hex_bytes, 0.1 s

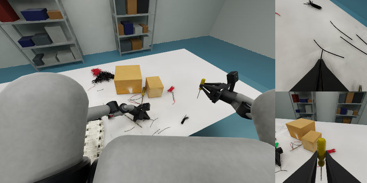R 345 345 372, -56 17 81, 82 0 57, 17. L 74 581 309, 80 58 -13, -16 0 -99, 2. Base. Camera 594, 1 73 69, 100 -1 0

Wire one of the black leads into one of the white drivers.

800800800800800800FFF7F981C7E57F57EB7E9FF4800800800
